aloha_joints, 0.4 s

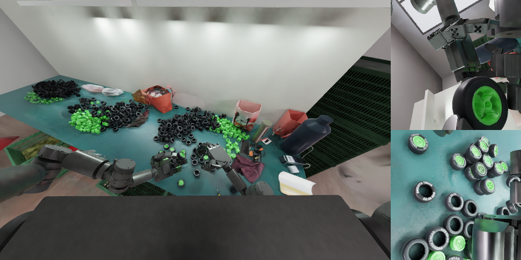R joints -122 103 -133 113 80 2 86, 358 -52 222, 0 56 -83, -100 2 2, 60, tips -59 -57 142, -75 -126 141, -51 -145 140, -6 -90 64. L joints -129 -63 -156 -111 -155 -57 -49, 350 80 273, 27 -73 63, 12 -62 -77, 36, tips -57 85 126, -65 136 125, -35 144 124, -11 105 32. Torso joints 96. Base. Camera 59 -1 829, 66 -1 -75, 0 -100 0
[-2.249, -1.102, -2.723, -1.939, -2.713, -1.001, -0.860, 0.28, -0.057, 0.085, 0.126, -0.065, 0.136, 0.125, -0.035, 0.144, 0.124, -0.011, 0.105, 0.032, -2.127, 1.805, -2.316, 1.975, 1.394, 0.035, 1.503, 0.49, -0.059, -0.057, 0.142, -0.075, -0.126, 0.141, -0.051, -0.145, 0.140, -0.006, -0.090, 0.064, 0.096, 0.000, 0.000, 0.000]

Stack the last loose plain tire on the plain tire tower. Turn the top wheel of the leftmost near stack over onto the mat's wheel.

[-2.249, -1.102, -2.723, -1.939, -2.713, -1.001, -0.860, 0.27, -0.057, 0.085, 0.126, -0.065, 0.136, 0.125, -0.035, 0.144, 0.124, -0.011, 0.105, 0.032, -1.893, 1.901, -2.243, 1.823, 1.328, -0.273, 1.900, 0.50, -0.059, -0.058, 0.142, -0.074, -0.125, 0.141, -0.051, -0.145, 0.140, -0.006, -0.090, 0.064, 0.096, 0.000, 0.000, 0.001]
